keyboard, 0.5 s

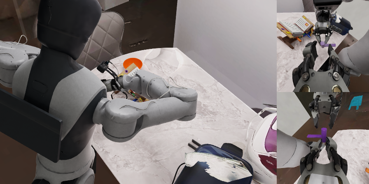R -226 1169 1153, -96 26 11, 20 34 92, 14. L -262 1132 1174, 93 24 -29, -19 -34 -92, 33. Camera 1398, 0 72 69, 100 0 0

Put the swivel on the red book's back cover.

R> x14 L> d13 f3 s4
